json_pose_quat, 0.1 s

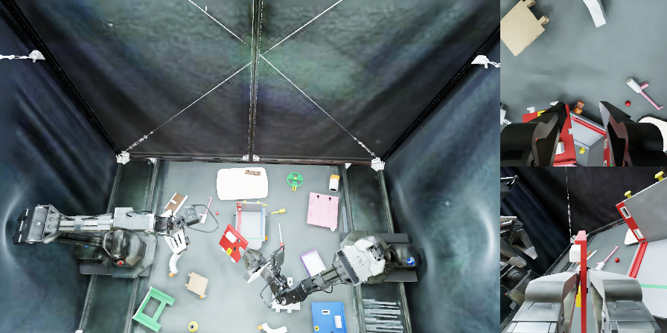R -3 22 144, 73 68 -9, 50 -61 -61, 6. L 24 223 177, 3 -36 -93, 87 47 -15, 34. Camera -212 12 1254, 44 -1 -90, 2 -100 2
{"right": {"position": [-0.003, 0.022, 0.144], "rotation": [0.438, -0.738, -0.032, -0.513], "gripper": 0.006}, "left": {"position": [0.024, 0.223, 0.177], "rotation": [0.107, 0.492, 0.851, -0.150], "gripper": 0.034}}

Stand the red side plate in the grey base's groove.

{"right": {"position": [0.000, 0.024, 0.150], "rotation": [0.439, -0.733, -0.032, -0.518], "gripper": 0.000}, "left": {"position": [0.025, 0.211, 0.177], "rotation": [0.126, 0.402, 0.882, -0.211], "gripper": 0.035}}
